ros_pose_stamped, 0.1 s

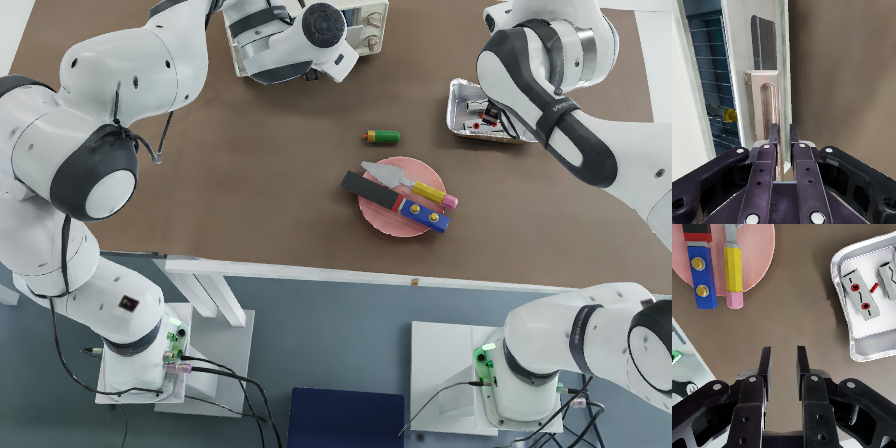R 379 -268 255, 0 0 -100, 92 -39 -1, 22. L 568 104 161, 52 17 -84, -81 -20 -55, 13. Camera -223 -1 1111, 38 1 -92, 7 -100 2
right_pose: {position: {x: 0.3787, y: -0.2680, z: 0.2551}, orientation: {x: -0.833, y: -0.554, z: 0.001, w: 0.003}}
right_gripper: {position: 0.0216}
left_pose: {position: {x: 0.5675, y: 0.1040, z: 0.1613}, orientation: {x: -0.757, y: 0.588, z: -0.162, w: 0.236}}
left_gripper: {position: 0.0129}

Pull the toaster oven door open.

right_pose: {position: {x: 0.3810, y: -0.2505, z: 0.2503}, orientation: {x: -0.817, y: -0.576, z: -0.005, w: 0.027}}
right_gripper: {position: 0.0461}
left_pose: {position: {x: 0.5481, y: 0.1012, z: 0.1471}, orientation: {x: -0.756, y: 0.571, z: -0.191, w: 0.257}}
